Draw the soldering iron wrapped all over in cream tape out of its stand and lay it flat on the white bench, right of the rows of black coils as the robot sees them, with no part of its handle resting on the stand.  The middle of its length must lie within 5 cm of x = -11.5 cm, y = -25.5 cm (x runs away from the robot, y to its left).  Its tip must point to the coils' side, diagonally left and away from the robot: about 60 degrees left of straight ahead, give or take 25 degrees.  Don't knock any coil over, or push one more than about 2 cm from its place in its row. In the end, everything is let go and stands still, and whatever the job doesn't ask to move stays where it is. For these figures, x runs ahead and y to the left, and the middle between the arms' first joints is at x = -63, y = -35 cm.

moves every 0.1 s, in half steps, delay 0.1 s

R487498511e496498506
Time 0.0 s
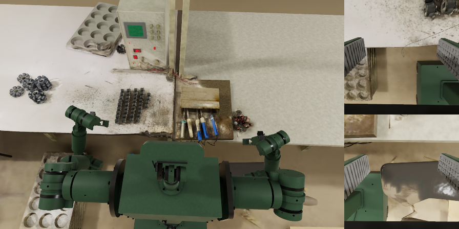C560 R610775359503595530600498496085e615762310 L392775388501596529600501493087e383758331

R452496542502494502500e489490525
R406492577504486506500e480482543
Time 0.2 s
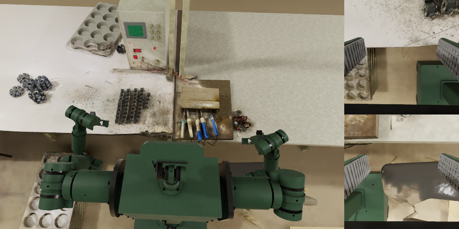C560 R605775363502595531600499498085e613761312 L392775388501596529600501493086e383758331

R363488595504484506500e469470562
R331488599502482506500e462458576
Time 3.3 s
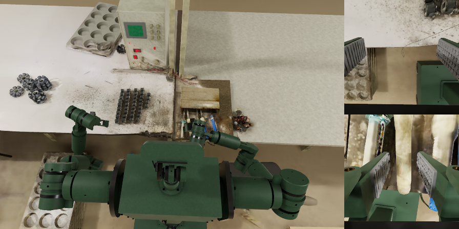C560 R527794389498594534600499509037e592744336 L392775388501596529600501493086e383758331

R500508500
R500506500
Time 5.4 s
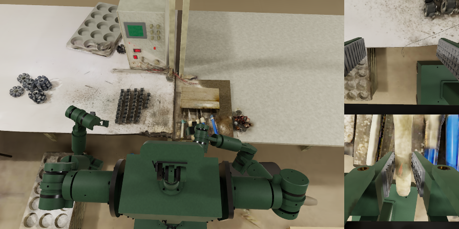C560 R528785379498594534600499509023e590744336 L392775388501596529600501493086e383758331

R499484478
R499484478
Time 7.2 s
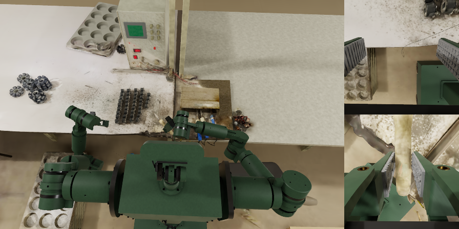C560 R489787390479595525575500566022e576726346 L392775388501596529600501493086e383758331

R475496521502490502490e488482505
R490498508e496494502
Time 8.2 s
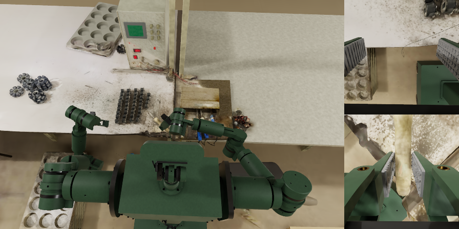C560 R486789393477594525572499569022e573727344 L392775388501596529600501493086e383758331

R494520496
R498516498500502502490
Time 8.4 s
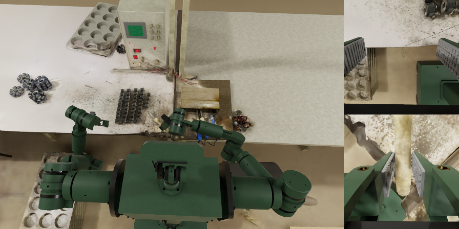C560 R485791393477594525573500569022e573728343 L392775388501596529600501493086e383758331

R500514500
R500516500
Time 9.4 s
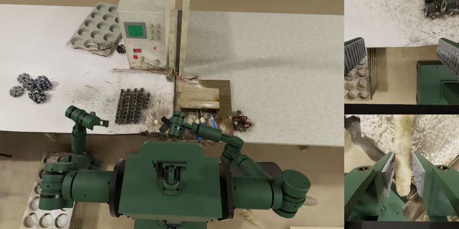C560 R485797393476594525573500568022e572732341 L392775388501596529600501493086e383758331

R500506500
R500506500
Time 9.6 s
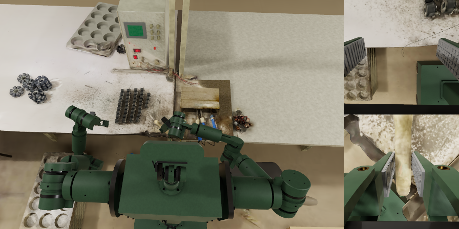C560 R485797393476594525573500568022e572733340 L392775388501596529600501493086e383758331

R500504500
R500504500
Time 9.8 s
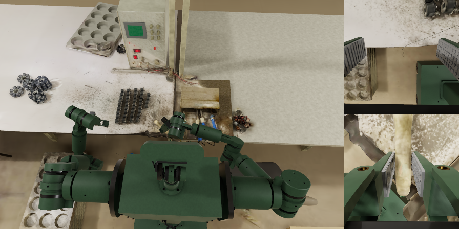C560 R485798393476594525573500568022e572733340 L392775388501596529600501493086e383758331

R500506500
R500506500
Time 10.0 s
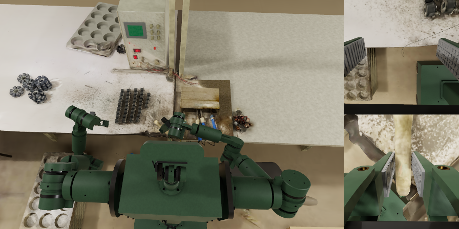C560 R485798393476594525573500568022e572733340 L392775388501596529600501493086e383758331

R502504500
R502504500
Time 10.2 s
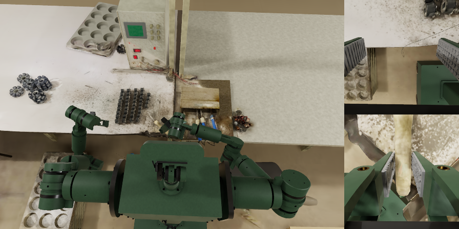C560 R485799393476594525573500568022e572733340 L392775388501596529600501493086e383758331

R500506500
R500506500
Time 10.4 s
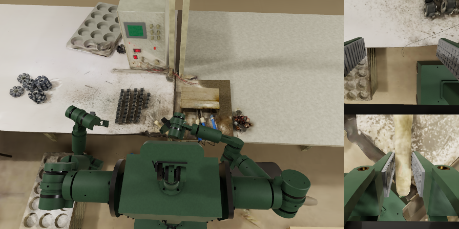C560 R485799393476594525573500568022e572733340 L392775388501596529600501493086e383758331

R500504500
R500504500
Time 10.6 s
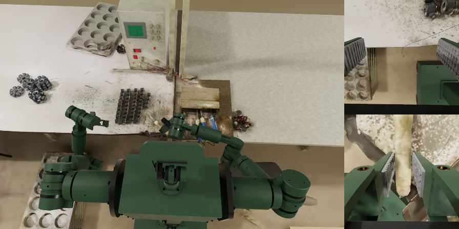C560 R485800393476594525573500568022e572734340 L392775388501596529600501493086e383758331

hold
hold
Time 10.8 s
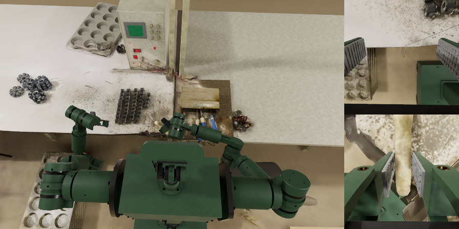C560 R485800392476594525573500568022e572734340 L392775388501596529600501493086e383758331

hold
hold
R500500502500500500514
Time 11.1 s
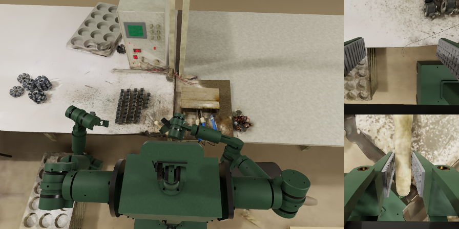C560 R485800393476594525573500568023e572734340 L392775388501596529600501493086e383758331

hold
R500498500500500500510
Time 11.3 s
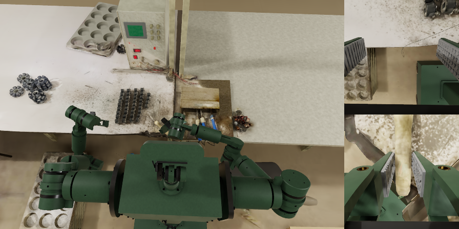C560 R485800393476594525573500568031e572734340 L392775388501596529600501493086e383758331

hold
R500496500500500500512
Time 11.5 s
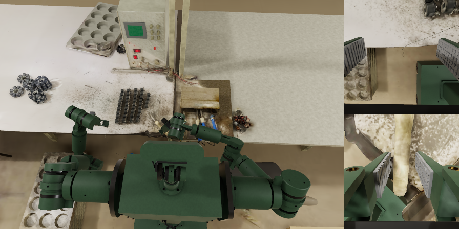C560 R485800393476594525573500568034e572733340 L392775388501596529600501493086e383758331

R500494500500500500512
R502488500500500500520
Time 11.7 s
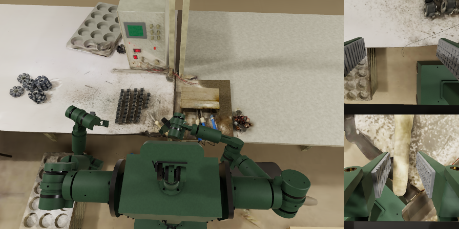C560 R485799393476594525573500568042e572733340 L392775388501596529600501493086e383758331

R502482498500500500514
R502476498500500500509
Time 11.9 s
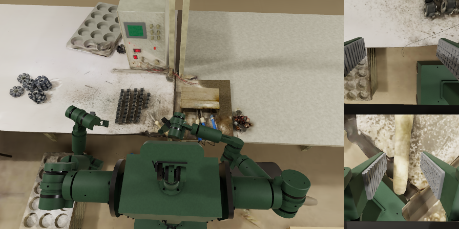C560 R485797393476594525573500568052e572733340 L392775388501596529600501493086e383758331

R502474498
R504474496
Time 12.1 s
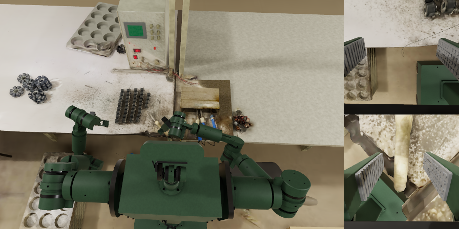C560 R486794392477594525573500568054e572732341 L392775388501596529600501493086e383758331

R506474494
R508474494
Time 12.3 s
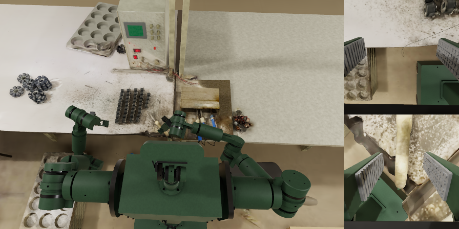C560 R486792391476594525573500568054e573731342 L392775388501596529600501493086e383758331

R508474494
R504486496e496506494
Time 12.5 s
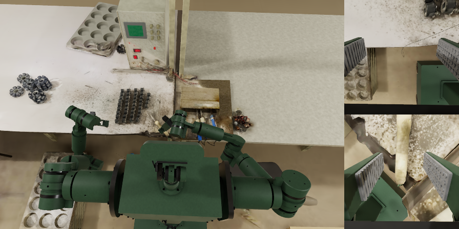C560 R487789391477594525573500568054e573731342 L392775388501596529600501493086e383758331

Re494508492
hold
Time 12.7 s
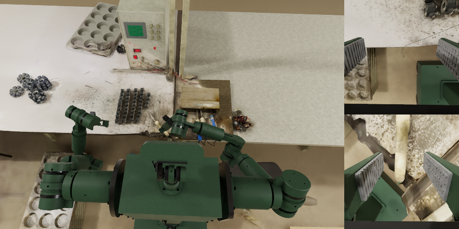C560 R487789391476594525573500568054e573732341 L392775388501596529600501493086e383758331

hold
hold
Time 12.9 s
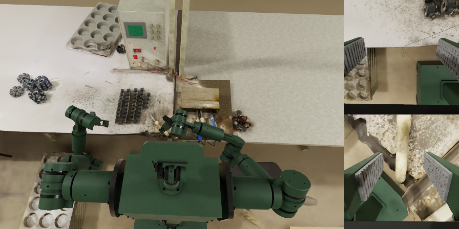C560 R487789391476594525573500568054e573732341 L392775388501596529600501493086e383758331

hold
hold
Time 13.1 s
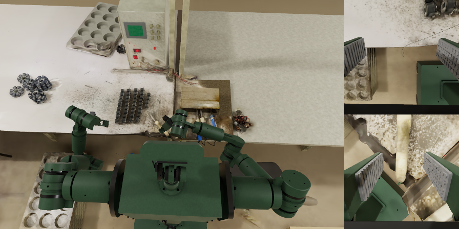C560 R487789391476594525573500568054e573732341 L392775388501596529600501493086e383758331

hold
hold
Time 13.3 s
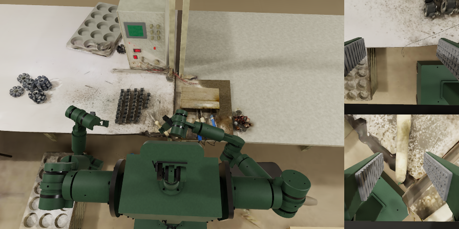C560 R487789391476594525573500568054e573732341 L392775388501596529600501493086e383758331

hold
hold
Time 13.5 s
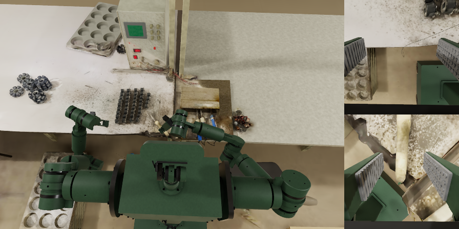C560 R487789391476594525573500568054e573732341 L392775388501596529600501493086e383758331

hold
hold
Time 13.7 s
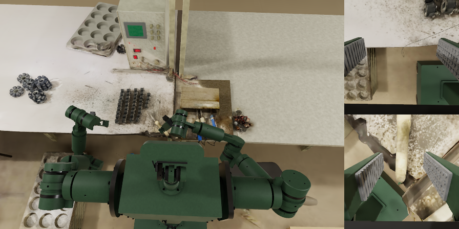C560 R487789391476594525573500568054e573732341 L392775388501596529600501493086e383758331

hold
hold
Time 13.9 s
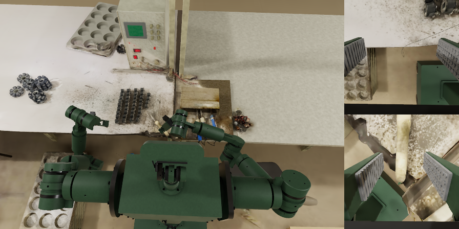C560 R487789391476594525573500568054e573732341 L392775388501596529600501493086e383758331

done
